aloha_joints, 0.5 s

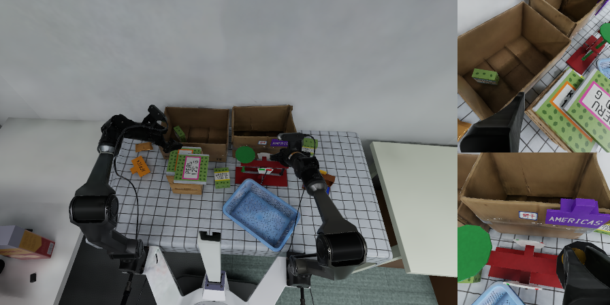R joints 12 80 -58 0 27 0, 390 -232 214, 69 12 -71, 17 -99 -1, 16. L joints 7 88 -81 -41 67 59, 378 201 268, 39 -55 -74, -71 -69 14, 100. Camera -155 -40 1026, 54 3 -84, 7 -100 2
[0.119, 1.545, -1.413, -0.722, 1.163, 1.031, 1.00, 0.202, 1.393, -1.016, 0.005, 0.469, 0.001, 0.16]

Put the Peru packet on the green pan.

[0.119, 1.545, -1.413, -0.722, 1.163, 1.031, 1.00, 0.201, 1.395, -1.025, 0.009, 0.482, -0.004, 0.31]
